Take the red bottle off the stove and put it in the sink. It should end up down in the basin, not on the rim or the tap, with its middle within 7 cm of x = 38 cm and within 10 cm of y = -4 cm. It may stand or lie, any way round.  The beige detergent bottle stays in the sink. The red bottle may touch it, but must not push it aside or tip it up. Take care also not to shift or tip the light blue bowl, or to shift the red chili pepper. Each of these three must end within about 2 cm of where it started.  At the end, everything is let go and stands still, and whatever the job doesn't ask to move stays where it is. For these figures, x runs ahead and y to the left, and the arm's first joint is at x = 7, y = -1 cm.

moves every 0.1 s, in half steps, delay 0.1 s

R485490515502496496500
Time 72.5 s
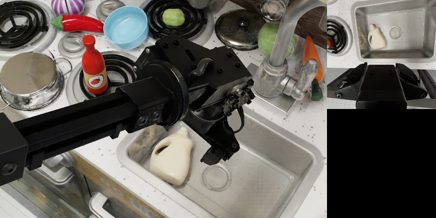C557 R512625317489598518425480563050

R467476537503490494500
R442468564507480487500
R424464584508472481500
R413466595512466475500
R409474597514462475500
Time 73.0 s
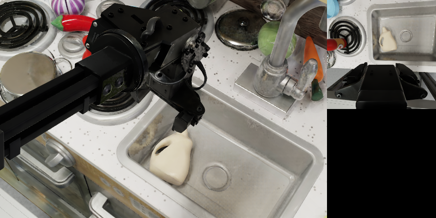C557 R500621330498598518418488556050

R406484593512464477500
R404490594510466479500
R415504580507472485500
R430508567505478489500
R450508547503486494500
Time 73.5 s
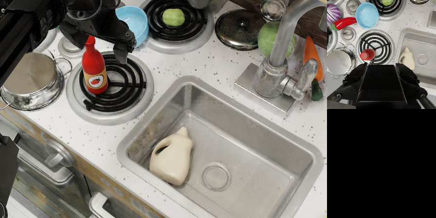C557 R483620349510596525407500538050

R461504534502490500500
R478500520502494500500
R487498513
R491496509
R491494509502494500500
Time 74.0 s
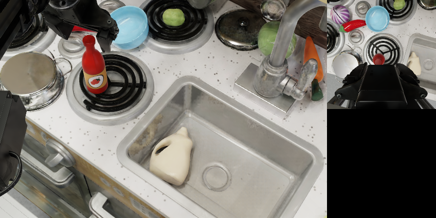C557 R479621352510596526407500536050

R491494509
R491496509
R492498505
R496498502
hold
hold
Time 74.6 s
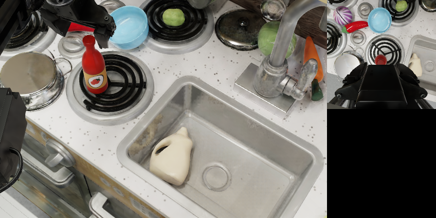C557 R478621353510596526406500535050

hold
R502518502
R506536503
R509546505
R510550503
R508538503498502500489
R506528501498502500489
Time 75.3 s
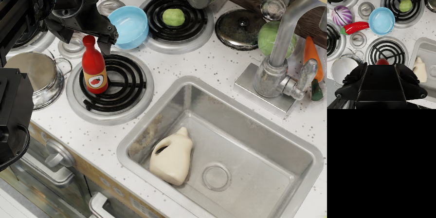C557 R478629356509595528406499533046

R506514499498502500460
R508506495498500498460
R508504495498502498474
R506504495500502500485
R506504495498500500485
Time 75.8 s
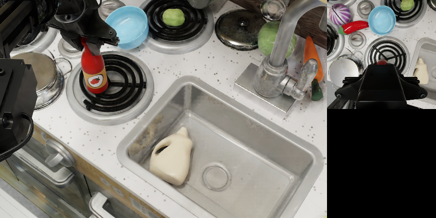C557 R478630356509596528406499533015

R506504495498502500485
R508484495
R509462493
R523452488
R533444485
R523460490
R508480497
R498490502
